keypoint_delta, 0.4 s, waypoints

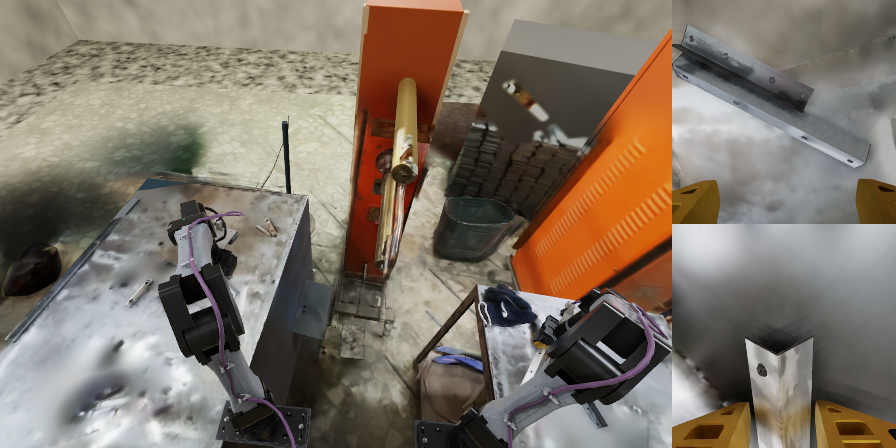R 580 829 276, -4 100 -1, 72 3 -69, 26. L -327 744 474, -10 97 23, 95 16 -25, 56. Camera 852, 1 76 65, 100 -2 0

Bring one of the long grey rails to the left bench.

R484443496519501489483500527 L520494484527494487530518468
